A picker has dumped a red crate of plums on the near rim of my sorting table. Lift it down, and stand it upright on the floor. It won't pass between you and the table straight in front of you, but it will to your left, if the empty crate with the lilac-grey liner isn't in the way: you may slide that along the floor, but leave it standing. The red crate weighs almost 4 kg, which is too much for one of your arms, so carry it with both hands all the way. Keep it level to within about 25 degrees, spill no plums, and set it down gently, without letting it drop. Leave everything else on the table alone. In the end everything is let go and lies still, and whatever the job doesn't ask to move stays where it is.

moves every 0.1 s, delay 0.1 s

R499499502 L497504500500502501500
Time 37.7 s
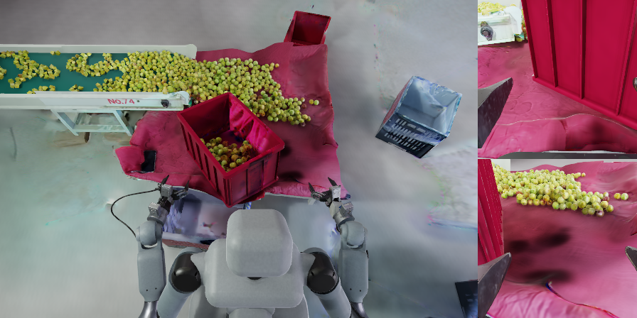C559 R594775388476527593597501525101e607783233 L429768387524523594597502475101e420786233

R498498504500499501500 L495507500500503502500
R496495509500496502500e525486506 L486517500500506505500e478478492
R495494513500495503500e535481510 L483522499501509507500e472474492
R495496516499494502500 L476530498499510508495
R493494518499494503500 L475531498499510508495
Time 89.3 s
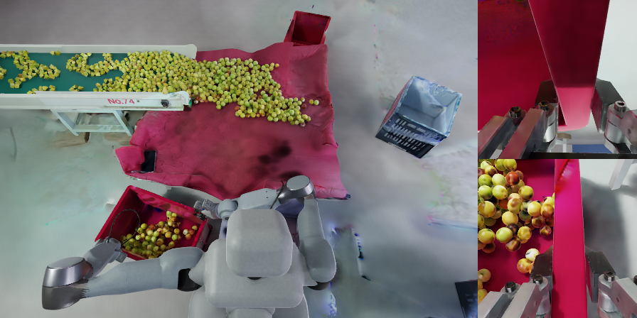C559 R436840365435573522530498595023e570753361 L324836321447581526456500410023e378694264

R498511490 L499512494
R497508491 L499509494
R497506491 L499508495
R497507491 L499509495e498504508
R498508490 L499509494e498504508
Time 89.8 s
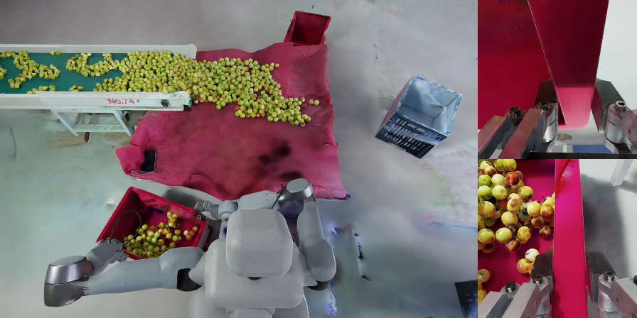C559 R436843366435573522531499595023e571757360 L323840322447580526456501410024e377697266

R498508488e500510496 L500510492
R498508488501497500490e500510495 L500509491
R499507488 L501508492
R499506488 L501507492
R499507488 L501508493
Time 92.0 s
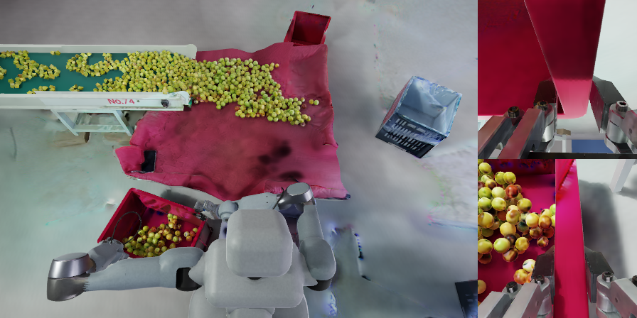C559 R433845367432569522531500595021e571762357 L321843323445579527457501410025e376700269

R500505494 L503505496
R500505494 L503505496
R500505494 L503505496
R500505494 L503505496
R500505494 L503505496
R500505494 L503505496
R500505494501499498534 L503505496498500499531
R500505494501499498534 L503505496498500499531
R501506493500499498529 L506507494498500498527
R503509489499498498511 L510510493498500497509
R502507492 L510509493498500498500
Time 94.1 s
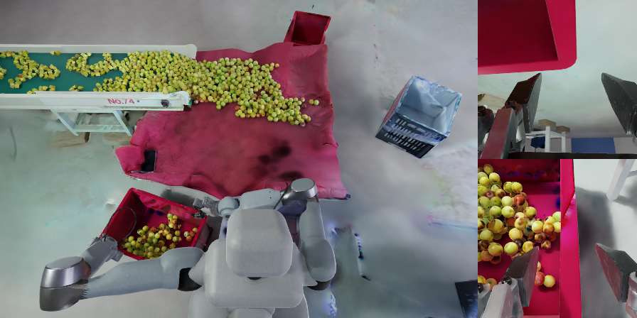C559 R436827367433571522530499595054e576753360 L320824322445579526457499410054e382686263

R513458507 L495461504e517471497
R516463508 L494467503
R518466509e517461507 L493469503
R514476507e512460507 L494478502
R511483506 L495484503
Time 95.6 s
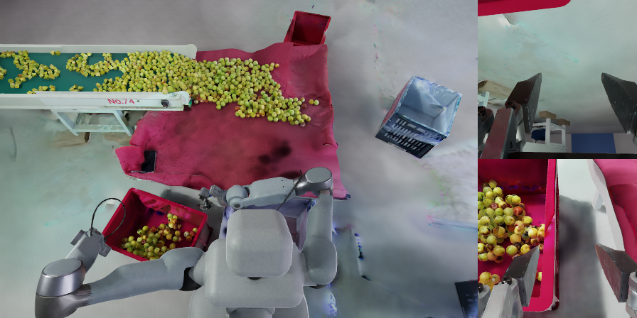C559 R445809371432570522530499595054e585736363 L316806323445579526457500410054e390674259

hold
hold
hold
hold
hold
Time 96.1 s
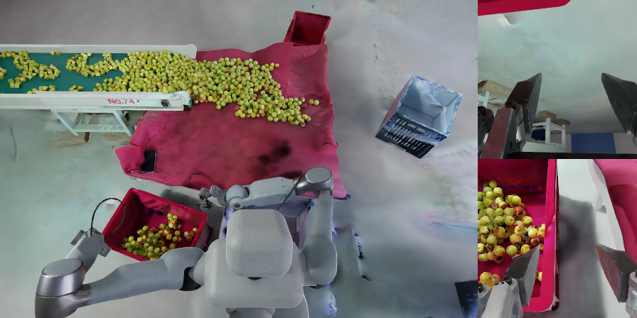C559 R445809371432570522530499595054e585736363 L316806323445579526457500410054e390674259

hold
hold
hold
hold
hold
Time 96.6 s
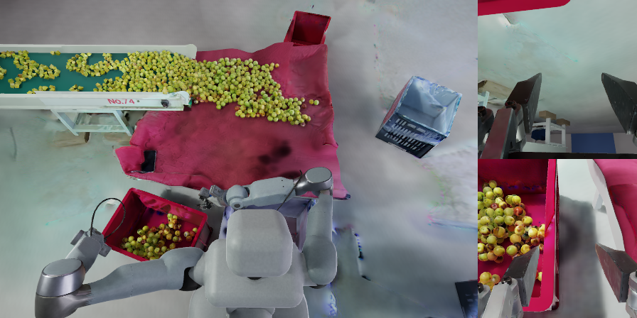C559 R445809371432570522530499595054e585736363 L316806323445579526457500410054e390674259

done
